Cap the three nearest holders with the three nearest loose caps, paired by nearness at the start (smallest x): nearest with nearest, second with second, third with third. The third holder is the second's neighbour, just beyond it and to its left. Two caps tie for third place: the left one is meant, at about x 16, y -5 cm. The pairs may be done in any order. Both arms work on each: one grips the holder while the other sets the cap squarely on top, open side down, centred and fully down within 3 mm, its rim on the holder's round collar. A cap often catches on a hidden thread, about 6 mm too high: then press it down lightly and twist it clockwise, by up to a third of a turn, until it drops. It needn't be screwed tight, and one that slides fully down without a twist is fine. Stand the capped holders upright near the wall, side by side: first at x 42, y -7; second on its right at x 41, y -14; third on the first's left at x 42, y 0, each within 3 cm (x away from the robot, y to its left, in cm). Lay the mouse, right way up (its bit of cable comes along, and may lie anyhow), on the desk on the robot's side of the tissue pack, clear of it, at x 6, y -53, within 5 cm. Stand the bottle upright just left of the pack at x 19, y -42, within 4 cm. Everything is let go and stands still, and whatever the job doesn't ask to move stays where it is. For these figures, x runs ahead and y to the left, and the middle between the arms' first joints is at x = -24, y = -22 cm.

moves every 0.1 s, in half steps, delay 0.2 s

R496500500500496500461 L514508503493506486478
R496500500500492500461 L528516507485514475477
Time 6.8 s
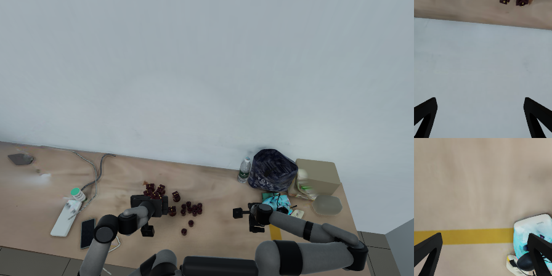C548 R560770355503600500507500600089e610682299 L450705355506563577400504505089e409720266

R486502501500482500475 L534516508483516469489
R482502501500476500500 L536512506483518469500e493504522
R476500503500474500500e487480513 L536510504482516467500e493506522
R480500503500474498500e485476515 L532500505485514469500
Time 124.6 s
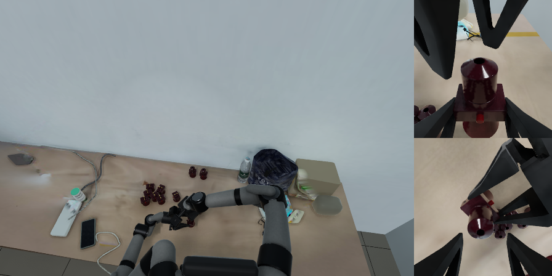C548 R482769363498600502426497567046e559679340 L482783362598521497496500400047e421748277

R570480503498500498506 L486502553496466504490
R548490502 L493500532498478502490
R548496506502498498500 L494500534498478500490
R554498506504494498500 L488502551496468502490
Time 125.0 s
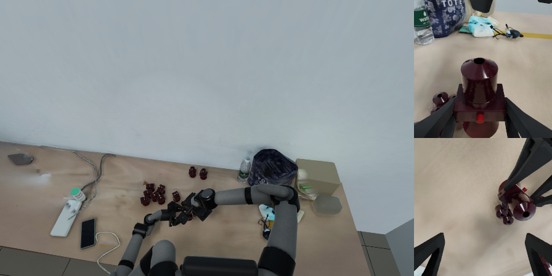C548 R492763364498600502426497568084e568672336 L479783371596523516517499401047e421748276

R567500519510494494500 L485500563498462504490
R561502531516492493500 L487500561498462504490
R550504534518488493500 L487500561498460502490
R546508536520488491500 L487498561498462502490
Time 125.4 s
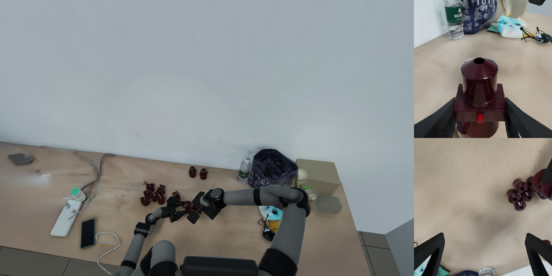C548 R504763367502600507424497565084e574669332 L476783382590525537539497408047e423750276

R544508540522488491500 L487498563498462504490
R546510542520488491500 L487496563498462504490
R546510542520488491500 L489494563498462502490
R546510542522488489500 L487494563498462502490
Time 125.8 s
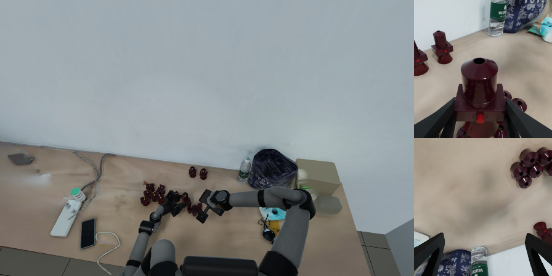C548 R511765374506598521419493558084e576667329 L473784393577527557561496421047e427753276

R544510540522488489500 L487494565500462504490
R544508542522488491500e510506496 L487494565500462504490
R544510542520490491500e512508497 L485494565498462502490
R548512542520492491500 L481498563496460504490
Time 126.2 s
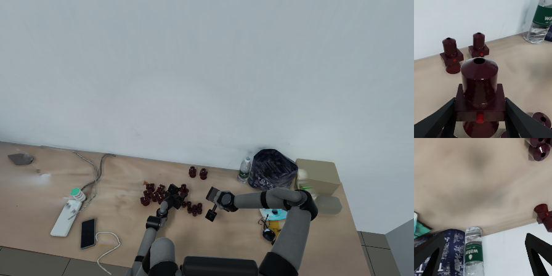C548 R522767384511592539413491548084e576666328 L470784407555530578582496443047e434757281

R552518536520490489500 L483496565498460504490
R544516536520488491500 L487494565500462502490
R544514540520490491500 L485496563498462502490
R542516538520490491500 L485494563498462502490
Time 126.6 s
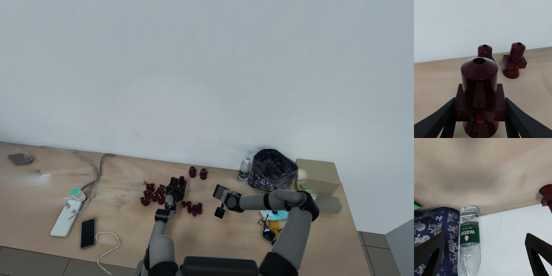C548 R530769392514584552409490540084e577667328 L466784418534533588594497465047e442760288

R540518536520488491500 L487496565498464502490
R540518536520488491500 L489500565498466502490
R542516536520490491500 L491512562498474502490
R540518536520490491500e516538505 L495518560500480502490e567484563
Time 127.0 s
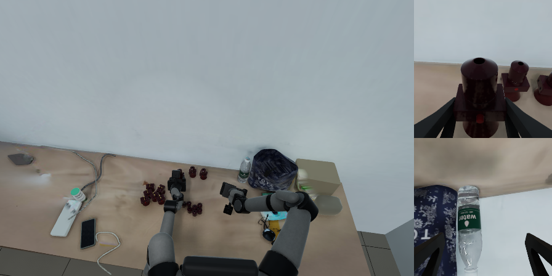C548 R540771402514572568405491529084e577670329 L462785432505535593600499495047e454761302

R538520534520488491500e520544503 L495526560500486502490e563478563
R545524530518492491500 L503532558502492500490
R535514520512496495500 L508518540
R529514517510496496500 L501514526
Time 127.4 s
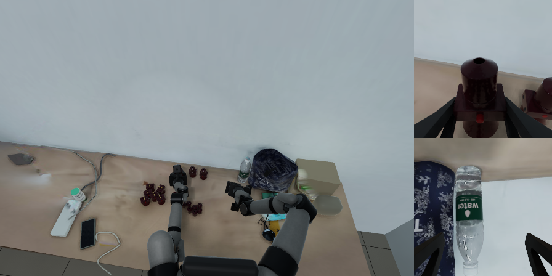C548 R548773410512560579402495519084e579676330 L459791443492537593600500509047e465758314

R523514519512492495500 L499518522
R531516521512494493500e520536497 L501524518e521480529
R514516507e522528493 L505510512e523490517
R518514503502500498500 L508500508
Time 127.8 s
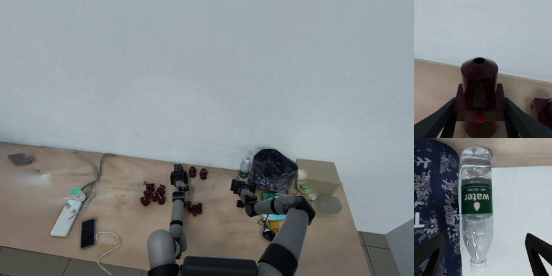C548 R554774416510550586401497514084e580681331 L459797448490536593599500510047e467753321

R524512507502502496500 L510498506
R525510511504500496500 L504500504
R516510507504500498500 L502504502
R510508506e514520495 L502502502
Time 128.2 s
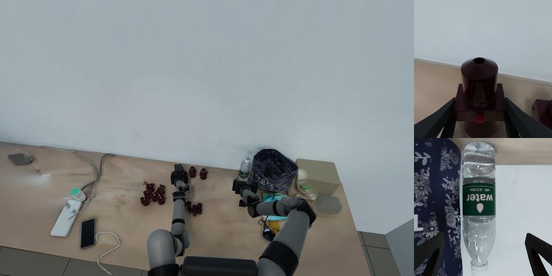C548 R557775418510547588401499511084e582685330 L459798449491536593600500510047e469752323

R506508504502498500500e514518493
R514510501502500498500 L502498502
R520514501 L502500502e514500501
R516510501502502498500 L502502502e516498501
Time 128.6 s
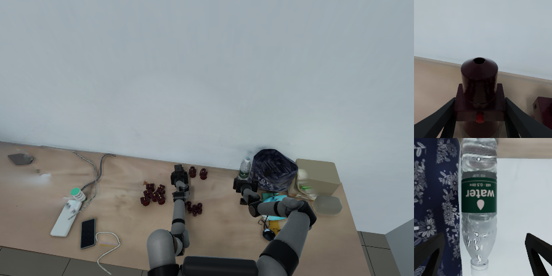C548 R557775421508543590400499509084e583687330 L459799449491536593599500510047e470752324

R508506500 L508500502
R504506498 L510500502
R506508496 L506502500500502500526
R504508496 L504502500498502500526
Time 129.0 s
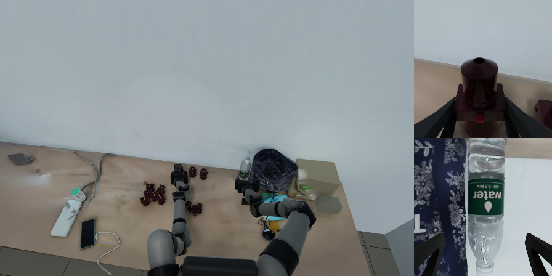C548 R559775421509542590400500509084e583688330 L459798450490535593599500510047e471751324

R502506498 L504500500500502500523
L502502500500500500505
hold
hold
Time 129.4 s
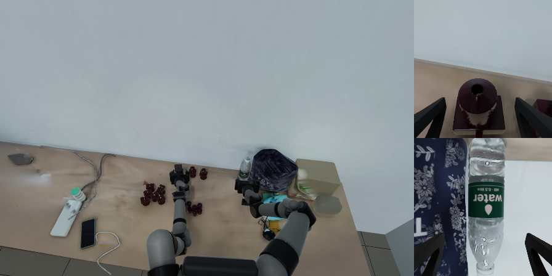C548 R559776421509542590400500509084e584689330 L459798450491536593600500509071e471751324

hold
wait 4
R501504514 L500492492
R501510528 L501486484
R496516546 L504474466
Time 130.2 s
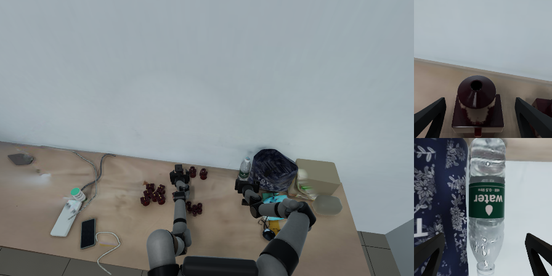C548 R560777421509542590400500510084e584689330 L460798450491536593600500509071e472751324

R489522557 L506468450
R490522554 L498458446498506500500
R496520544 L494456450496512500500
R495516526 L497466468498512500500
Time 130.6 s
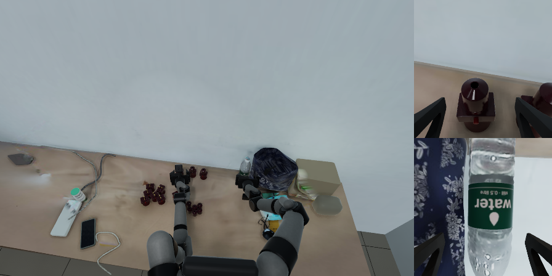C548 R561779431509541591400502510084e580695333 L461790443492535593600500509071e472758314

R497512522 L501460476500516500500e485512473
R497512522 L503454478498522498500e477510475
R501506524 L495446478500520500500
R503502516 L491468486500512500500
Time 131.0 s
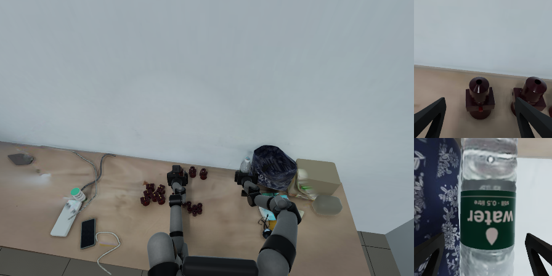C548 R560782437509542590400501509084e576699335 L460782437501536593600500499071e469762307

R509500514 L502490494
R511500514 L506506496
R510500510 L504506496
R512498505 L504504498
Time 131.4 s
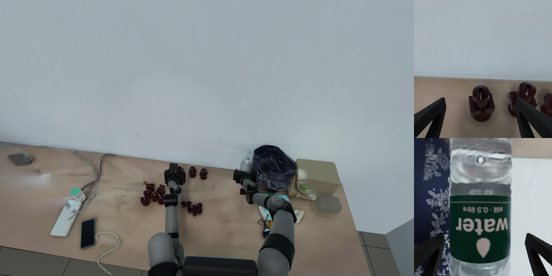C548 R559783440508542590400500508084e573702336 L459775435507535593600501492071e466762304

R514496503500502500460 L504504498
R514496503500502500460
R508498502500500500460
R498498500500500500460
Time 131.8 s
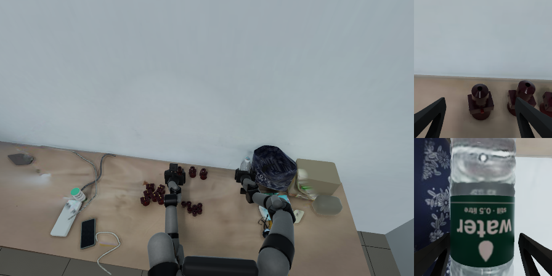C548 R560783441509542590400500509064e572702337 L459775435507535593600500492071e466762304

R498498500500500500460
R500500500500500500460
R500492498
R498480494
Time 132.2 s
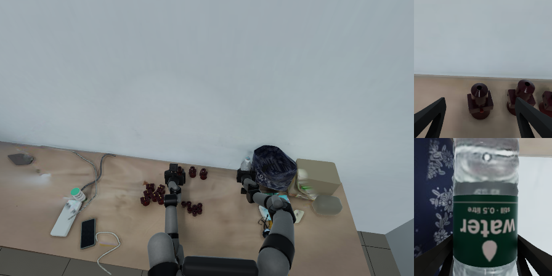C548 R561783441509542590400501509057e573702336 L459776435508536593600500492071e465762304

R500476494
R504472500
R508476500
R506480498
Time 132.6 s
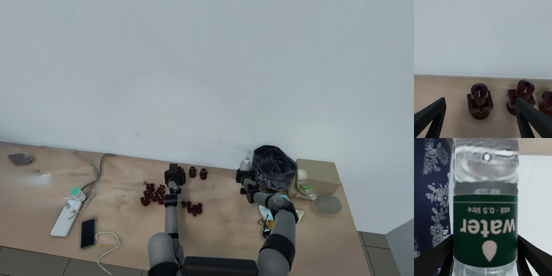C548 R560781440507543590400500508057e574700336 L459776435508536593600500492071e465762304

R504482500
R506482500
R504484500
R504484500
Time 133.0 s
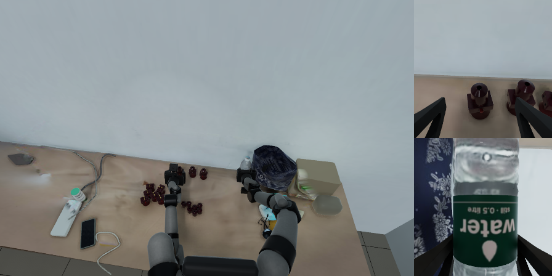C548 R560778439507543590400500508057e576697335 L459776435508536593600500492071e465762304

R504488500
R506490502
R506496500
R504496500
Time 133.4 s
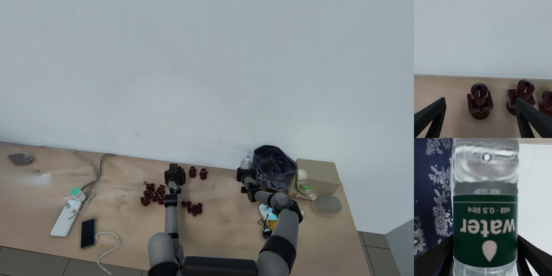C548 R560776439507543590400500508057e576695335 L459776435508536593600500492071e465762304

R504496502
R504494502
R502494502
R500496502
hold
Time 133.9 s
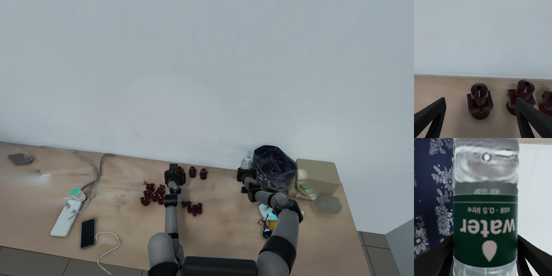C548 R560776439508543590400500508057e576695335 L459776435508536593600500492071e465762304

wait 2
R499500486
R501500474
R504502450
R509498436
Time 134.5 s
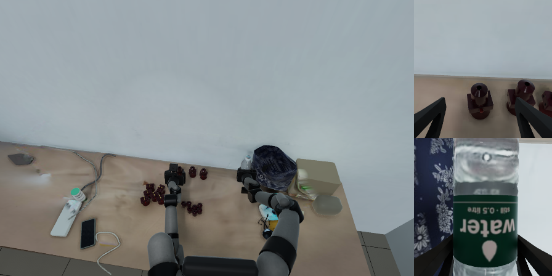C548 R560776437508543590400500508057e577694334 L459776435508536593600500492071e465762304

R509496442
R507494444
R503492440
R501496434
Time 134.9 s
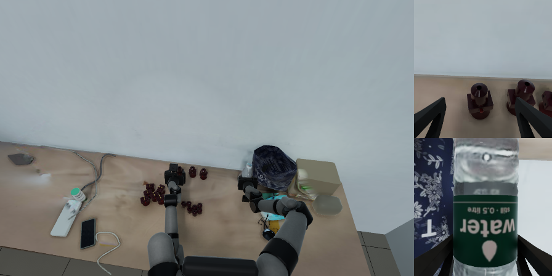C548 R561777425508543590400500509057e583690331 L459776435508536593600500492071e465762304

R503498432
R503494432
R501494434e537492468
R501494434e542498464
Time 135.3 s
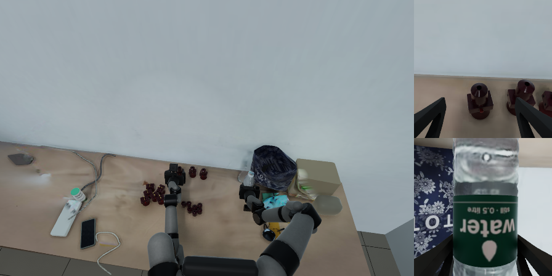C548 R561777411509543590400500509057e587686327 L459776435508536593600500492071e465762304

R507500432
R507506428
R503512432
R497510444e531514471
